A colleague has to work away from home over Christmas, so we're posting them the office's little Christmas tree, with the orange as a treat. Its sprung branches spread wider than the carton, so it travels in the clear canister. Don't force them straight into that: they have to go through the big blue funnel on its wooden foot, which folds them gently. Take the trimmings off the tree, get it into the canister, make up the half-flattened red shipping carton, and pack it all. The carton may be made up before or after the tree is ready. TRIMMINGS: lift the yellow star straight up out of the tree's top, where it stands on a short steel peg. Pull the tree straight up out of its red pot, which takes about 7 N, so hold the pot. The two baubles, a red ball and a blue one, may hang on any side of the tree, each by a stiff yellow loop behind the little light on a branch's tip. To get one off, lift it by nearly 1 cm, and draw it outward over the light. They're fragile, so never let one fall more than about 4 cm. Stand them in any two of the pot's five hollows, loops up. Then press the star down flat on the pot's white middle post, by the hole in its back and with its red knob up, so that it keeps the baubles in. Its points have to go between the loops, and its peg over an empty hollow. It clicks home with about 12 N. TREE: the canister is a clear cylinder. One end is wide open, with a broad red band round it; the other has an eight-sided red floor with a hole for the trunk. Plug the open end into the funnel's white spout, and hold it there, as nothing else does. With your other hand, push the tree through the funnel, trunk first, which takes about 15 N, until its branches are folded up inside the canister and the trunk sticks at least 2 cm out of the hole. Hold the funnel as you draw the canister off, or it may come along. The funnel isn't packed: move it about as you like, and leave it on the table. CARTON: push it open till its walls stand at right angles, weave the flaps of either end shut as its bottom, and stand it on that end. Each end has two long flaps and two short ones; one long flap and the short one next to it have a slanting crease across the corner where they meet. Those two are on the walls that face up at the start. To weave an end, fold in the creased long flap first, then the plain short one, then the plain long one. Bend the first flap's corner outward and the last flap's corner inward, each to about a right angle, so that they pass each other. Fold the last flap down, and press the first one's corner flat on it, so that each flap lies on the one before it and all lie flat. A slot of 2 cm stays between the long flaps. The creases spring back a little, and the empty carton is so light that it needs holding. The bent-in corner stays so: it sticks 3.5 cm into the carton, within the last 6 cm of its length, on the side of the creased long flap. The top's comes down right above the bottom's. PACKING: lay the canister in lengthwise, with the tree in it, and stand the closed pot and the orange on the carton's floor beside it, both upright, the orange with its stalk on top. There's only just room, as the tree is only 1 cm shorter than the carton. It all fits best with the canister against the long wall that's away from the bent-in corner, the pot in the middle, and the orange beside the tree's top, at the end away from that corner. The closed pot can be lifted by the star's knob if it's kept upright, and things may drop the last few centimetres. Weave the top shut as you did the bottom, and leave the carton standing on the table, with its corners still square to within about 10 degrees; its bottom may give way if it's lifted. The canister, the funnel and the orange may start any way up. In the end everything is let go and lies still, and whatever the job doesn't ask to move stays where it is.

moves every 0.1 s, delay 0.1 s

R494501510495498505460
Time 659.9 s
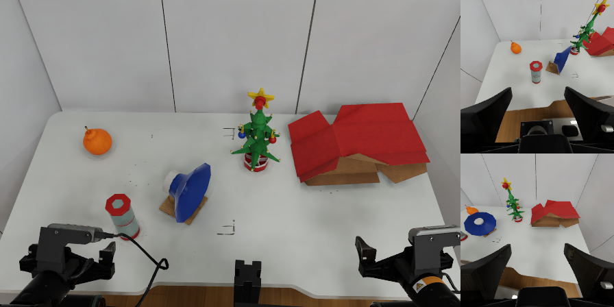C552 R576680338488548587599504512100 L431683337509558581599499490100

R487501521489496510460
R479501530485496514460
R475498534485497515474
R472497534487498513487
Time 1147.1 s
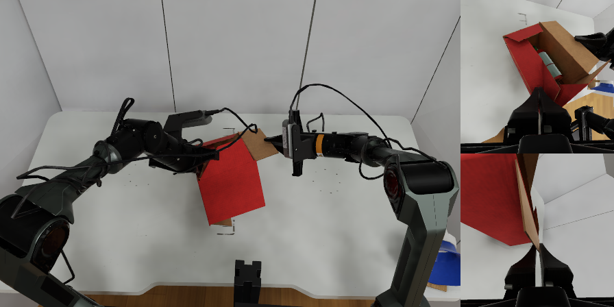C552 R524702416419542541490421561005 L484692388541586530591462483000

R501502490510494496497
R501502489510494496497 L501499502
R501502488510494496497 L501499502
R501502488510493496498 L501499502
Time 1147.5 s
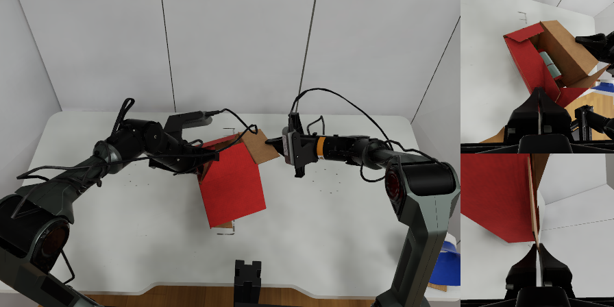C552 R525702415419541542484416553004 L484693388541586529591463483000

R500502488510493496498 L501499502
R500502488510494496498 L501499503
R501503487511494497498 L501499503
R502504486511495497498 L500499503
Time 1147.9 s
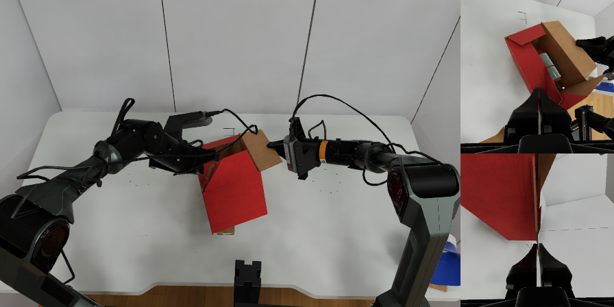C552 R526703412419540542478412542003 L484693388541586529591463483000

R502504486510495497498 L501499503
R502504486510496497498 L501499503
R502505486510496498498 L501499503
R502505486510496498499 L501499503
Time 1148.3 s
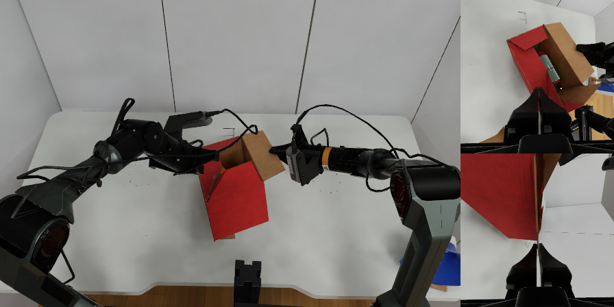C552 R527704409419538544475409532003 L484693388541586529591463483000

R502505486510496498499 L501499503
R501505486510497497499 L501499503
R501506486509497497499 L500499502
R501506486509497497499 L500498502
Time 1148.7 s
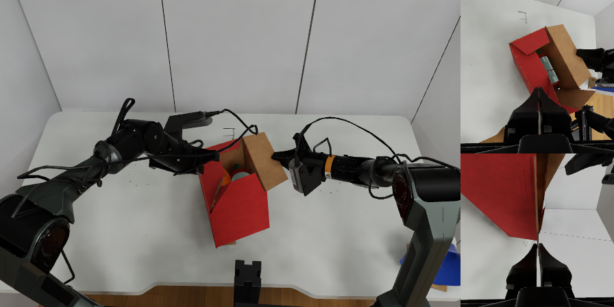C552 R528705406419535546472407522003 L484693388541586529591463483000

R501506487509497497499 L500498502
R501507487509497497499 L500498502
R501507486509498497499 L500498502
R502508486509498497499 L500498502
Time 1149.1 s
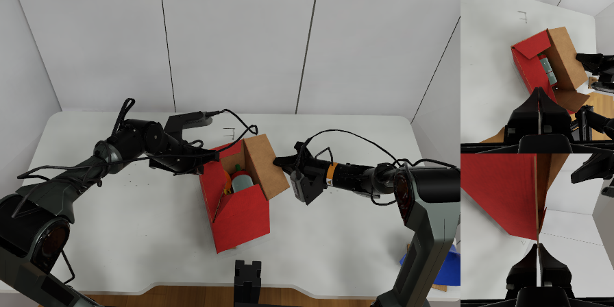C552 R529706402419533548469406512003 L484693388541587529591463483000

R502508487509498497499 L500498502
R501508488508498498499 L500498502
R501508489507499498499
R500507490506498499499
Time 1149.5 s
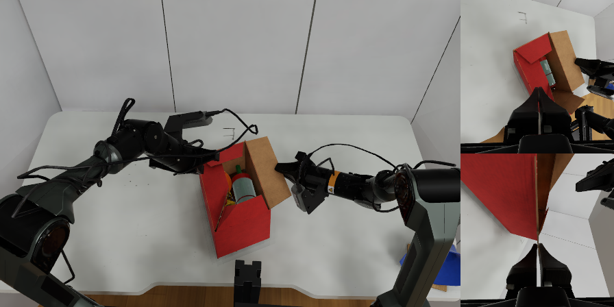C552 R530708399419530551467406503003 L484693388541586530591463483000

R500507490506498499499
R500507490506498498499
R500507490505499498499
R499505493503499499499
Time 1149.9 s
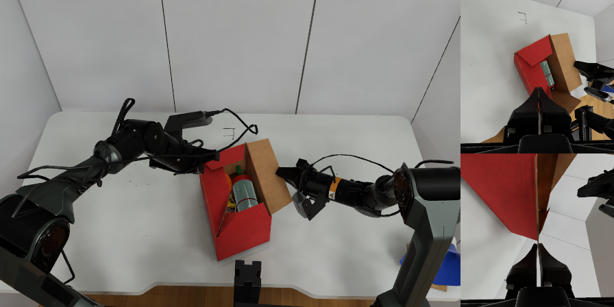C552 R531709397419528552465406497003 L484693388541586530591462483000

R499504495
R499503496
R499503496
R499503496
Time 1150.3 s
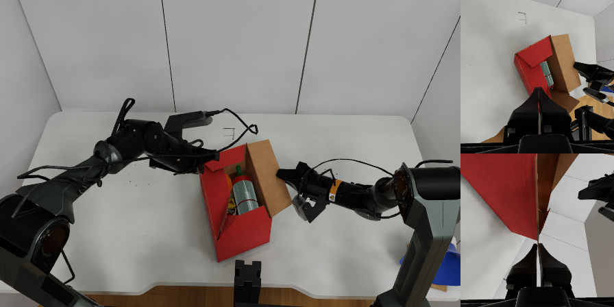C552 R531710396420528553464407495003 L484693388541586530591462483000

R499503496
R499503496
R498503497
R499502497
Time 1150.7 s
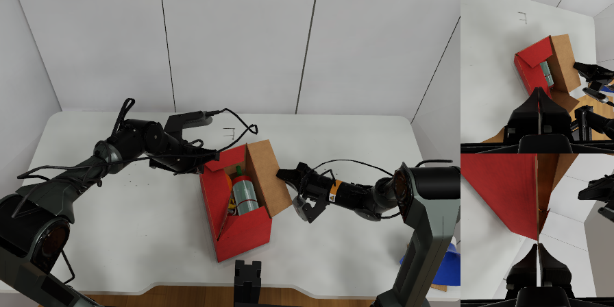C552 R531710396420527553464407494003 L484693388541586530591462483000

R499502498
R499502498
R498501498
R499501498
R499502498
R498501498
R498501498
R499502498
R498502498
R498501498 L509500488501507502530
R499501498 L517499476502514504530
R499502498 L523499467502520506520
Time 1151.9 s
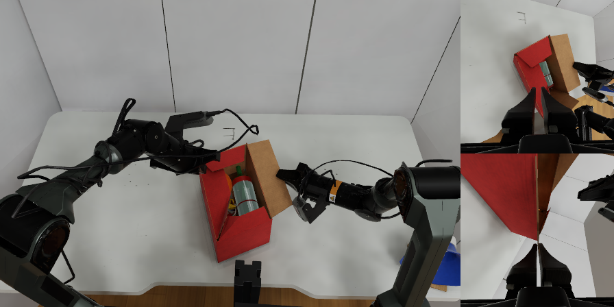C552 R531710396420527553465407494003 L486692387542586529591462481018

R498502498 L523500462502523508500
R498501498 L522502460502523509500
R499501498 L521500461503523508500
R499501498 L520501466503523508500
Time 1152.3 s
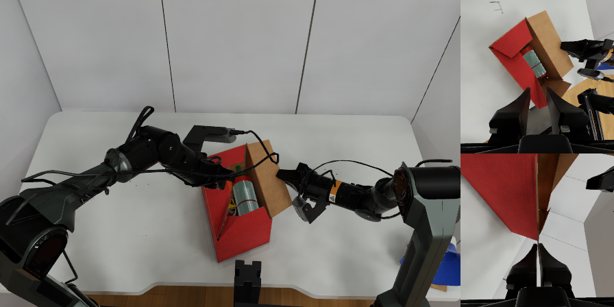C552 R531710396420527553465407494003 L495692376543588522586468460029

R498501498 L519502470503524508500
R498501498 L519504476503524508500
R499501498 L518509481502524508500
R499501498 L517513486502524508500
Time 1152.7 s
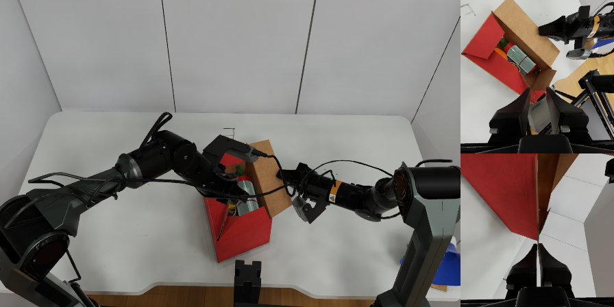C552 R531710396420527553465407494003 L501690368543589516576473441029

R498501498 L516514488502524508500
R498502498 L510511491501517506500
R499501498 L509510492500515505500
R499501498 L509510493499514504500
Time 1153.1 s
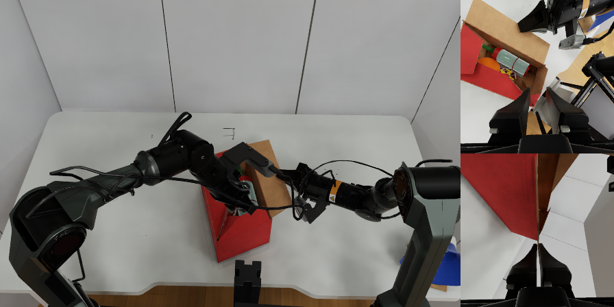C552 R531710396420527553465407494003 L508693365540591509561480423029

R499501498 L510511494499515504500
R499501498 L506509494499511504500
R498501498 L505509494499510504500
R499501499 L505508494499510504500
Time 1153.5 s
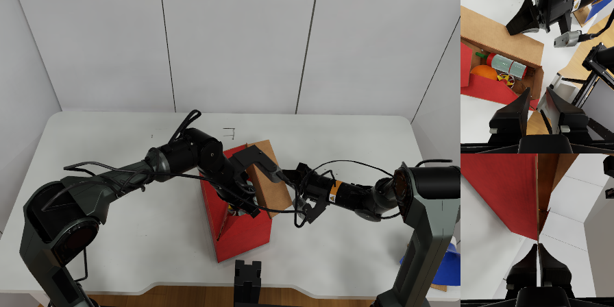C552 R531710396420527553465407494003 L511695365540592505552482417029

L506509494499511504500
R499501499 L506509494499511504500
R499501499 L505509494499511504500
R499501499 L502507494499508503500
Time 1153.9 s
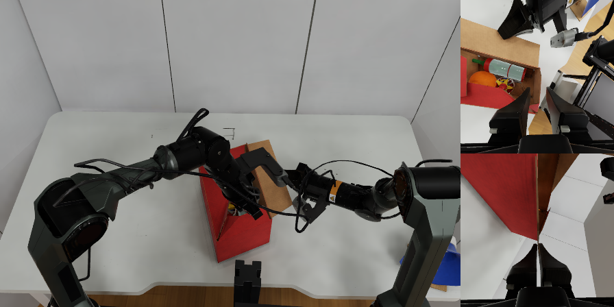C552 R531710396420527553465407494003 L513697365538592502545483412029

R499501499 L500506493498505502500
L499505493498503502500
L498504494498502502500
L498505494498502502500
